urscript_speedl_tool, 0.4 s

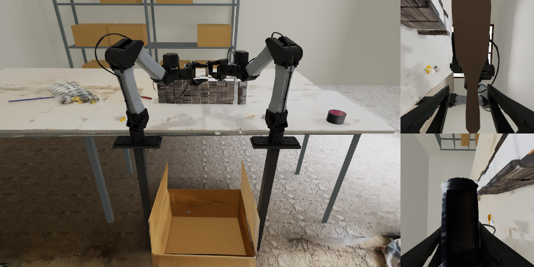R 49 312 1261, -87 2 50, 1 100 -2, 48. L 27 317 1179, 95 2 30, 1 -100 3, 66. Camera 560, 0 49 87, 100 0 0

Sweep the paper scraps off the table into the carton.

speedl(in_tool([0.000, 0.000, 0.000, 0.00, 0.00, 0.00]), a=5) # right
rq_move(248) # right
speedl(in_tool([0.000, 0.000, 0.001, 0.00, 0.00, 0.01]), a=5) # left
rq_move(86) # left
